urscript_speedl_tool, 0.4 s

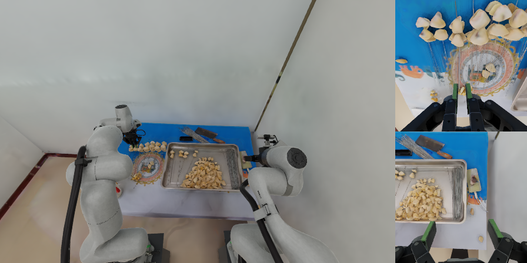R 329 745 438, -2 86 50, 100 1 3, 90. L -455 979 673, 0 98 -18, 100 0 1, 17. Camera 1143, 1 77 64, 100 -2 0

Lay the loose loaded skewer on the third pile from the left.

halt
